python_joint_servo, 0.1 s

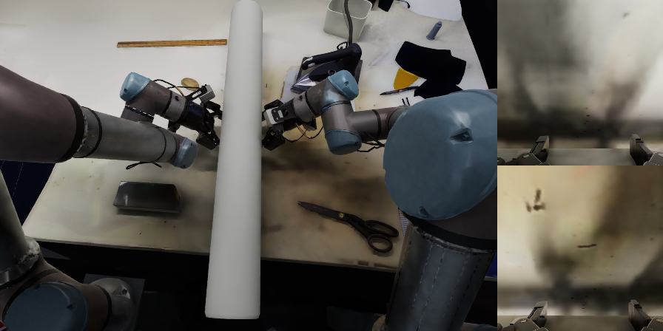R joints 101 -54 108 -151 -45 -79, 525 50 35, -6 72 -69, -100 -6 2, 87. L joints 68 -57 121 -177 -131 56, 522 136 38, 4 -72 -69, 100 7 -2, 87. Camera 73 -1 773, 42 8 -90, 9 -99 -5
right.servo_j([1.764, -0.945, 1.888, -2.628, -0.778, -1.373])
right.gripper.move(0.087)
left.servo_j([1.194, -0.991, 2.109, -3.097, -2.279, 0.980])
left.gripper.move(0.087)

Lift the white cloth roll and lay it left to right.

right.servo_j([1.768, -1.002, 1.879, -2.579, -0.767, -1.369])
right.gripper.move(0.088)
left.servo_j([1.189, -1.056, 2.099, -3.042, -2.285, 0.974])
left.gripper.move(0.088)
